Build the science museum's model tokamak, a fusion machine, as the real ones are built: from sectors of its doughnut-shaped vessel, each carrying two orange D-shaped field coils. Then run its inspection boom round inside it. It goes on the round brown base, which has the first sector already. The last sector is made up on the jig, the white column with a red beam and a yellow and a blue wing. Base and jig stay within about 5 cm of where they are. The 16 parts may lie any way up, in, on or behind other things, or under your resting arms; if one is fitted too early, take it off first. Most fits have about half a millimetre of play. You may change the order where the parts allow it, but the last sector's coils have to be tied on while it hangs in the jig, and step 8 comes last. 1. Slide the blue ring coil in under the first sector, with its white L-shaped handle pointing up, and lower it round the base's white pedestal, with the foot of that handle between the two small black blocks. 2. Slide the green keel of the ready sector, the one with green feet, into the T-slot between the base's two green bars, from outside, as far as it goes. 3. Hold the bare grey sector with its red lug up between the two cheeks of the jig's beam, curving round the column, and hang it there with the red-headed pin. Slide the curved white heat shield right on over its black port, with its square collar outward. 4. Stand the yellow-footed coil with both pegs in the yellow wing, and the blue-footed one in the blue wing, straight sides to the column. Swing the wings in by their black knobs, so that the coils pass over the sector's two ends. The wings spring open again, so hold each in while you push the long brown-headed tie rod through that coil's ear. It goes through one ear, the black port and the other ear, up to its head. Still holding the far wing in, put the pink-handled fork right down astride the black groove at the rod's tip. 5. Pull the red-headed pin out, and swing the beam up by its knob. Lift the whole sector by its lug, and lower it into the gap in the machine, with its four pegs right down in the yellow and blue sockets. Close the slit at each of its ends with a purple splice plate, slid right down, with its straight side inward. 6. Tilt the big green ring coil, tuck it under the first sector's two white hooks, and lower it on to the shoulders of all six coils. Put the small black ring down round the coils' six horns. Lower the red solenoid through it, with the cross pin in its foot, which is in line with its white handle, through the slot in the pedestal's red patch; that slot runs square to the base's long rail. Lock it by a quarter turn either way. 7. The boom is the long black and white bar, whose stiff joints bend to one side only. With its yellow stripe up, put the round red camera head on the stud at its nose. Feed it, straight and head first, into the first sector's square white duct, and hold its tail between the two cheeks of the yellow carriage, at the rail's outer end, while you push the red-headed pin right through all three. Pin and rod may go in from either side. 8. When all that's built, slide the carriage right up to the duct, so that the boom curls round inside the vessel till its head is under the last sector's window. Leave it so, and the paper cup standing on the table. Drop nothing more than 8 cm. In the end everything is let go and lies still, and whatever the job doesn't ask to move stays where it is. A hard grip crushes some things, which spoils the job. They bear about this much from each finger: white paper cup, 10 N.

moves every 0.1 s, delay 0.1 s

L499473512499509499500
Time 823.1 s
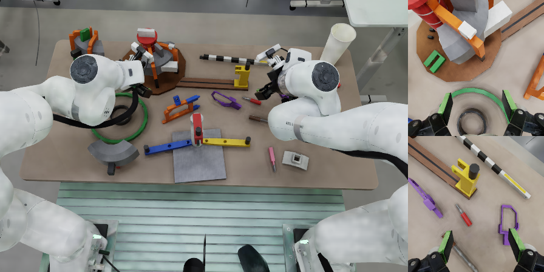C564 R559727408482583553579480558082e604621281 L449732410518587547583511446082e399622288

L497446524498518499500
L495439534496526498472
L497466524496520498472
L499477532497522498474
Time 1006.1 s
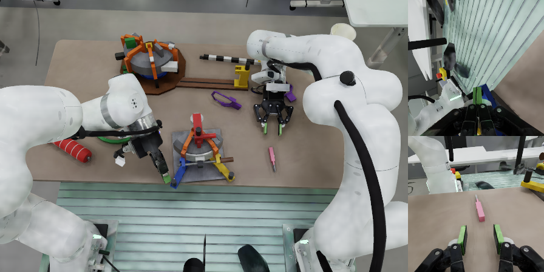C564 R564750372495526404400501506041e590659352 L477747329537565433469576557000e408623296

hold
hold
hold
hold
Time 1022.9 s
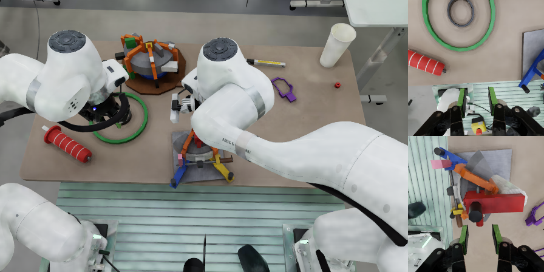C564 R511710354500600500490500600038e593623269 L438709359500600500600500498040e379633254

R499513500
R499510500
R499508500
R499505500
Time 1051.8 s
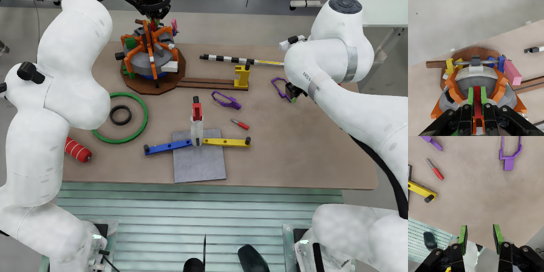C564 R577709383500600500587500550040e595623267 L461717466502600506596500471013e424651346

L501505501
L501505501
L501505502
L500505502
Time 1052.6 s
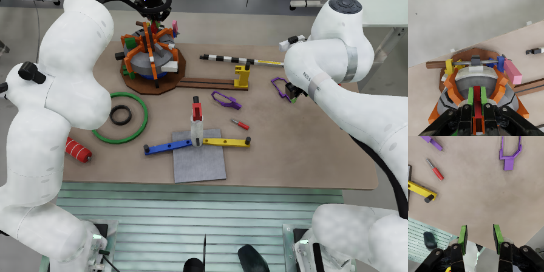C564 R577709383500600500587500550040e595623267 L461719466502600506596500471013e425652347

L500501500500500500514
L500500500500500500514
L500500500500500500514
L500500500500500500506
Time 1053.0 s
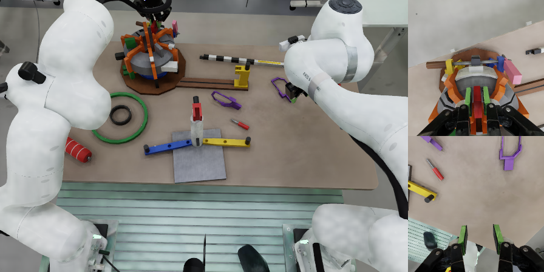C564 R577709383500600500587500550040e595623267 L461719466502600506596500471024e424651347

hold
hold
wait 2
R503518521501500500513 L500492500
R506536542501500500513 L499483499
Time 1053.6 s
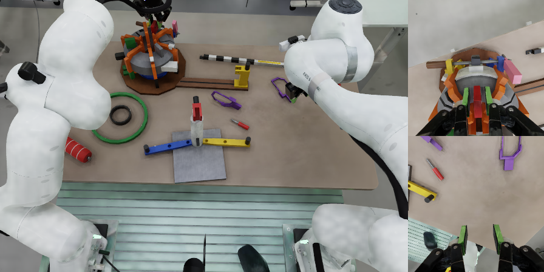C564 R577709384500600500587500550041e595623269 L461719466502600506596500471028e424651346

R508549555500501500533 L499469497
R507545555499501500525 L498462495
R506536550500500499529 L499476497
R506539548500500499523 L499493499
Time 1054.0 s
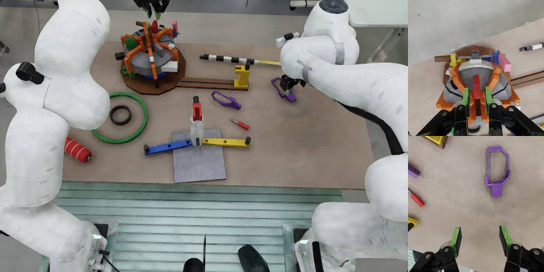C564 R580727404500600500587500549063e598622292 L461707465502600507596500471028e424651346

R506536543500500500515 L500505501
R505529536501500500508
R503515523
R502510515
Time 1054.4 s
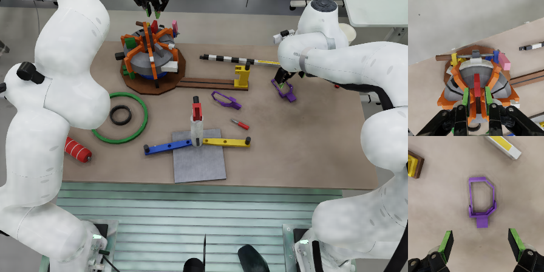C564 R582741420500600501587499549082e602626312 L461707465502600507596500471028e424651346

R501505507
R500502504
hold
hold
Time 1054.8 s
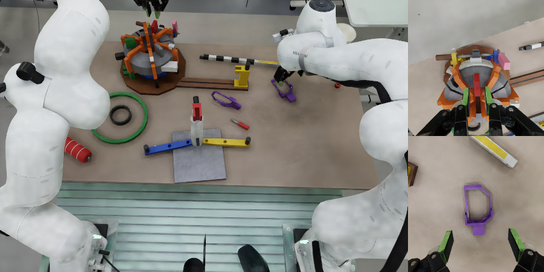C564 R582743423501600501587499549082e603627316 L461707465502600506596500471028e424651346

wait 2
R500512500
R500521499499501499500
R499526500
R499514502
R500509501
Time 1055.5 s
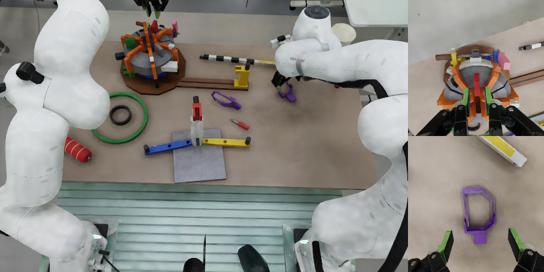C564 R582750423502600500587499548082e603629319 L461707465502600506596500471028e424651346

R500510500
R500513500
R500511501
R500508501
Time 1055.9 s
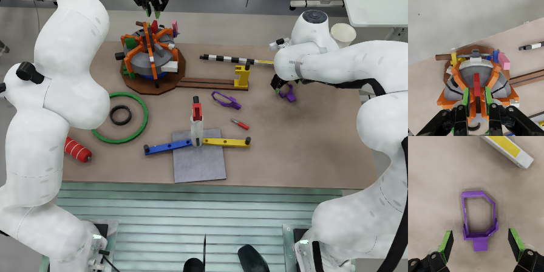C564 R582754423502600500587498548082e604630321 L461707465502600506596500471028e424651346

R500505500
R500506501
R500506501
R500508501
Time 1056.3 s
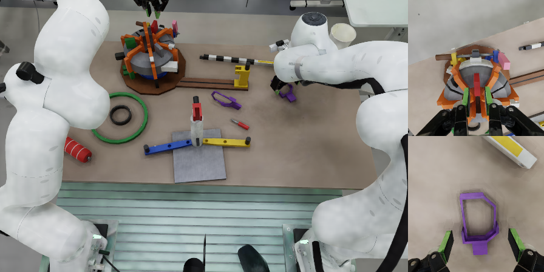C564 R582756423502600500587498548082e604630322 L461707465502600506596500471028e424651346

R500506500
R500502500
hold
R500500500500500500460
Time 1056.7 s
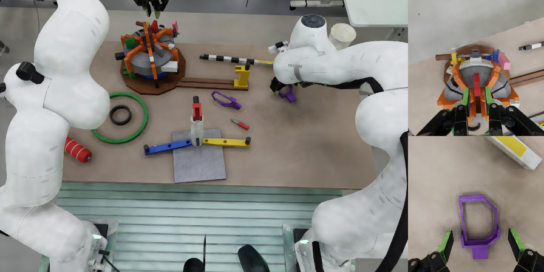C564 R582758423502600500587498548082e604631323 L461707465502600506596500471028e424651346

R500500500500500500460
R500500500500500500460
R500500500500500500460
R500500500500500500460
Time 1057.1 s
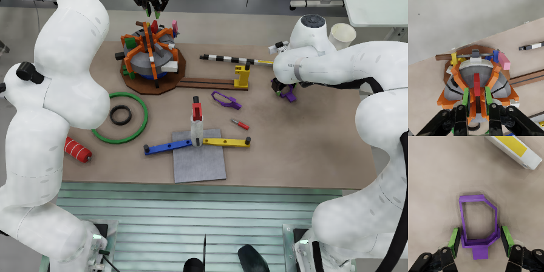C564 R582758423502600500588498548061e604631323 L461707465502600506596500471028e424651346

R500501500500500500460
R500501500500500500460
R500501500500500500460
hold
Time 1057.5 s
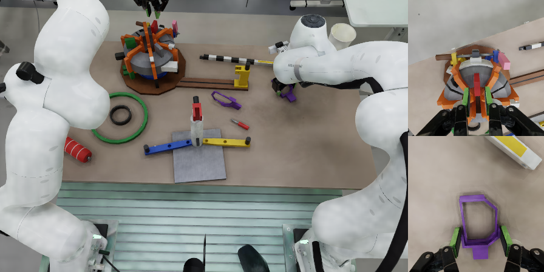C564 R582758423502600500588498548059e604631323 L461707465502600506596500471028e424649344

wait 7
R500492500 L515490480505513505500
R500484500 L529479459511526509500
R498470499499501500490 L540472443514530511500
R495463497498502501490 L533476445513529510500
R478456490490509503490 L529481455513529509504
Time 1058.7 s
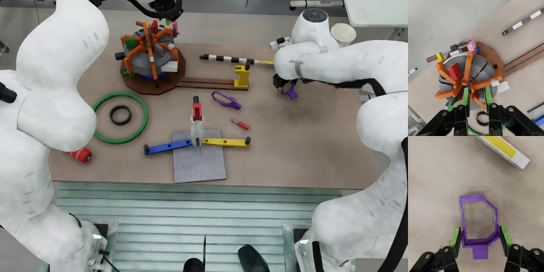C564 R582751423502600500588498547059e603629321 L473697448495598521578517440028e423636327

R465454483484516504490 L533480454513529509500
R454447481480519504490 L533476450513528509506
R454446483481520505490 L532476452512528509500
R455447482480520505490 L533478453512528509500
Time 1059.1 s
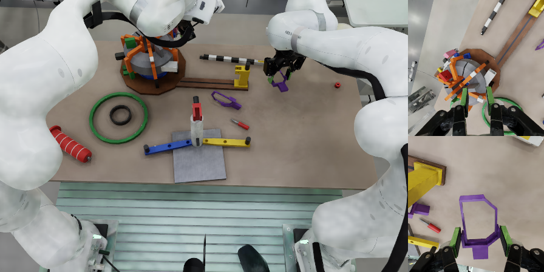C564 R568732416495598479596510524059e601629320 L488688429495591541543539418033e415626308

R455447482480520505490 L533478452512528509500
R453446481480519505490 L533477452513528509500
R453445481481519505490 L534476452512529509500
R454444481481520505490 L533477453512528509500
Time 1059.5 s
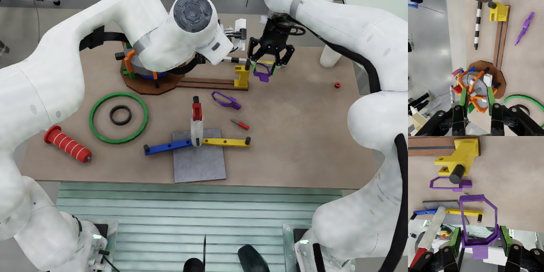C564 R549711408479588457598519490059e600632326 L503677408505582557500557418034e407623295

R455445481481520505490 L533477455512528509500
R461453484484517505490 L528481462510524508500
R467460486486513504490 L523484468508520506500
R477472490491509503490 L514490481505513504500
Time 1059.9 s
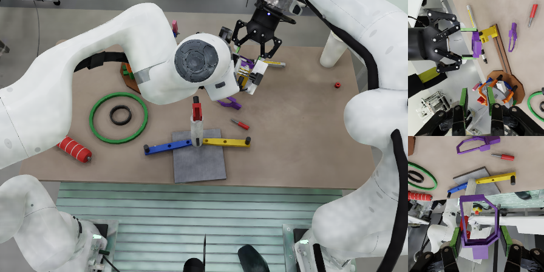C564 R532692402460574445590518459059e599634328 L517668389519573565463567436034e401622288

R485479493494506503490 L510494487504508502500
R494489496497503502490 L504498496502504501500
R498494496 L502499500
R500496497 L499500502
